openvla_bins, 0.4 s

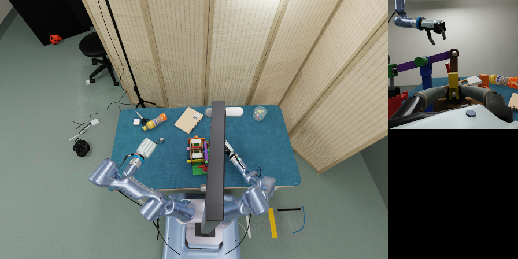R 141 116 1398, -98 -8 -20, -4 -85 53, 22, tips -6 74 133, -4 120 140, -12 86 85, -30 86 81, -49 91 78. L -263 124 1237, -5 19 98, 50 -85 18, 65, tips -8 53 136, -7 137 145, 5 86 85, 23 87 81, 41 93 78. Camera 1403, -1 -49 -87

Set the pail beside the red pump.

145 128 114 146 162 104 71 128 128 128 128 128 128 128 128 128 128 128 128 128 128 128 126 113 165 119 123 91 116 128 134 128 129 122 127 128 128 128 128 128 128 128 128 128
